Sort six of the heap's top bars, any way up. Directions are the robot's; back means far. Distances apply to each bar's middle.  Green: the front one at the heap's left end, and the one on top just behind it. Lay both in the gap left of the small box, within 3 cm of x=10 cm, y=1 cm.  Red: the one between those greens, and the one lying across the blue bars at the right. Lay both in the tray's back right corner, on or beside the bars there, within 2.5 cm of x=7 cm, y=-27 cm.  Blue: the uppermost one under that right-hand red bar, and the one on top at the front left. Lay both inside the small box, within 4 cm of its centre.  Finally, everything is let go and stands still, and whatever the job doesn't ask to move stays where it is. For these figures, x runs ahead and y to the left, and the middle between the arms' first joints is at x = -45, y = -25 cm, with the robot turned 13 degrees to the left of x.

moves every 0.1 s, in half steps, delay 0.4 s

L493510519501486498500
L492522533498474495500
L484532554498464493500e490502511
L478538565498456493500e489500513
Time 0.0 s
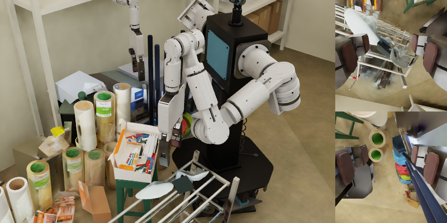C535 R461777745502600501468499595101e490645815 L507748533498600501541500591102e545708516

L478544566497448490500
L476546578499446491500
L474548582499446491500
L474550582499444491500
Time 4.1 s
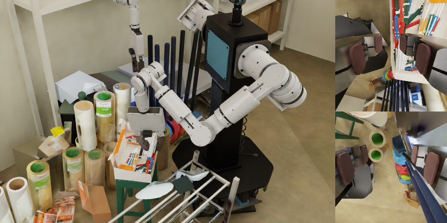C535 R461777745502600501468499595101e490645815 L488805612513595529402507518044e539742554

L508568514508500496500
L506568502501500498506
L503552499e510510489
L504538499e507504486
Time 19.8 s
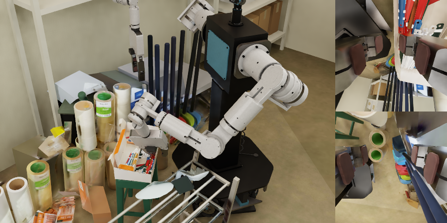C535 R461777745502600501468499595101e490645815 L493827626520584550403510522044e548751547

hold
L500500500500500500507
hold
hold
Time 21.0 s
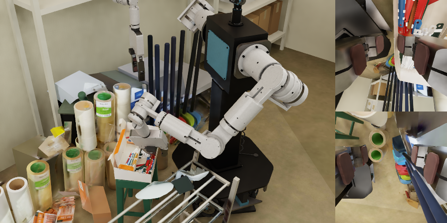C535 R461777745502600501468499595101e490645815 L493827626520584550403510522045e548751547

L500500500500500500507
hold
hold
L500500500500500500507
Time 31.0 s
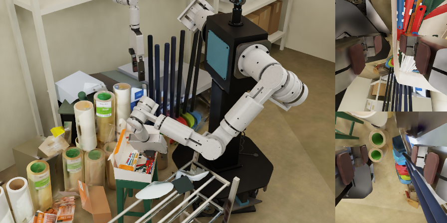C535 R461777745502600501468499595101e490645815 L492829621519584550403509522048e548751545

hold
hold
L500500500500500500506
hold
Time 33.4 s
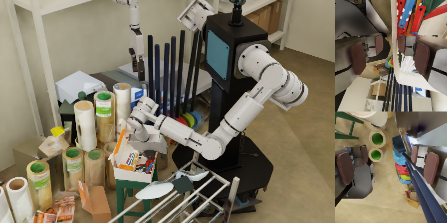C535 R461777745502600501468499595101e490645815 L492829620519584550403509522047e548751545

hold
hold
hold
L500500500500500500508
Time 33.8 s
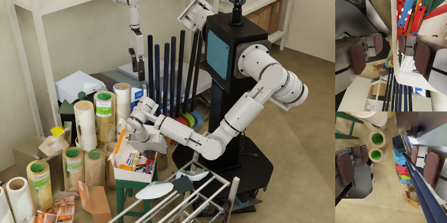C535 R461777745502600501468499595101e490645815 L492829620519584550403509522048e548751545

hold
hold
hold
L502500501500500500507
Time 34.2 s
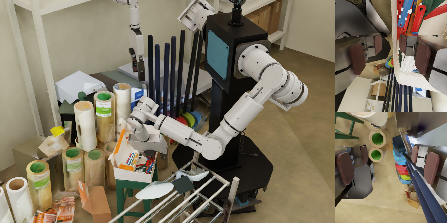C535 R461777745502600501468499595101e490645815 L492829620519584550403509522050e548751545

hold
hold
L498500499500500500507
hold
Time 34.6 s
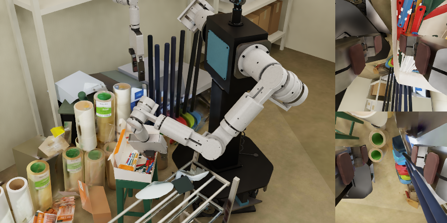C535 R461777745502600501468499595101e490645815 L492829620519584550403509522049e548751545

hold
hold
L500500500500500500508
hold
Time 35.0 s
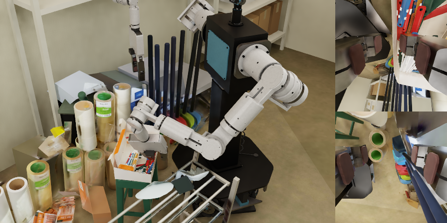C535 R461777745502600501468499595101e490645815 L492829620520584550403510522048e548751545

hold
L500500500500500500505
L500500500500500500506
hold
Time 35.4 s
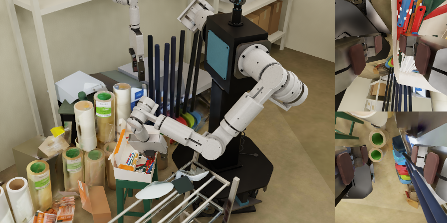C535 R461777745502600501468499595101e490645815 L492829620519584550403510522046e548751545

hold
L500500500500500500506
hold
hold
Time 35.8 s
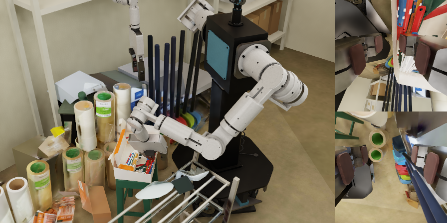C535 R461777745502600501468499595101e490645815 L492829620519584550403510522045e548751545

hold
L500500500500500500509
hold
hold
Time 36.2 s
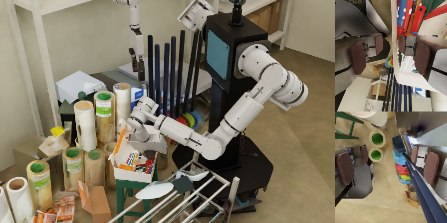C535 R461777745502600501468499595101e490645815 L492829620519584550403510522043e548751545

hold
L500500500500500500506
hold
hold
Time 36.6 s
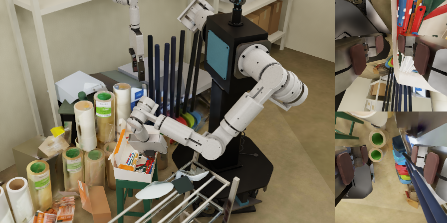C535 R461777745502600501468499595101e490645815 L492829620519584550403510522044e548751545

L500500500500500500507
hold
hold
hold
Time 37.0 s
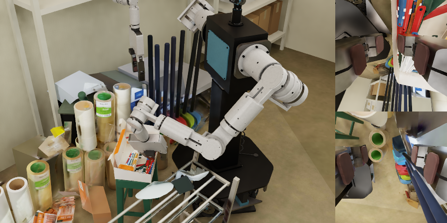C535 R461777745502600501468499595101e490645815 L492829620519584550403510522045e548751545

L500500500500500500508
hold
hold
L500500500500502500505
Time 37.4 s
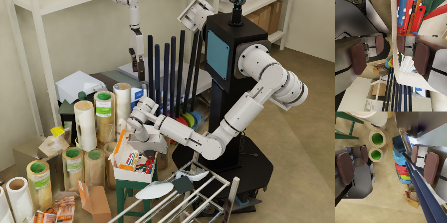C535 R461777745502600501468499595101e490645815 L492829620519584550403510522046e548751545

L500500500500500500506
hold
hold
L500500500500500500507
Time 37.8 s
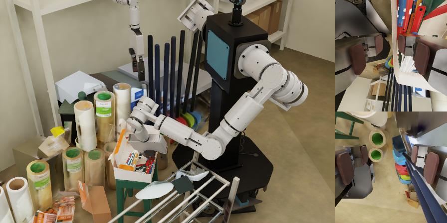C535 R461777745502600501468499595101e490645815 L492829620520584550403510522047e548751545

hold
hold
hold
L503500499500500500507
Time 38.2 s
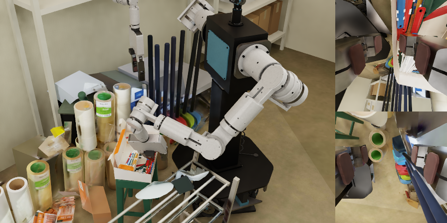C535 R461777745502600501468499595101e490645815 L492829620520584550403510522050e548751545

L503498499
L502498501
L504498501500500500505
L504498499500500500505
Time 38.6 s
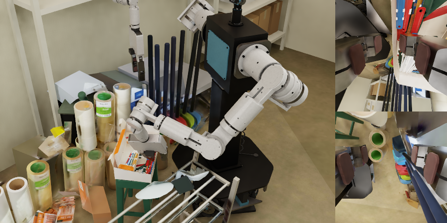C535 R461777745502600501468499595101e490645815 L492829620520584550403510522049e548751545

L501500496
hold
L499500496500500500508
L500500494
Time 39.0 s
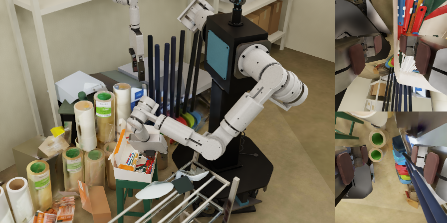C535 R461777745502600501468499595101e490645815 L492828620520584550403510522049e549751545

L500500494
L499500496
L499500496500500500507
hold
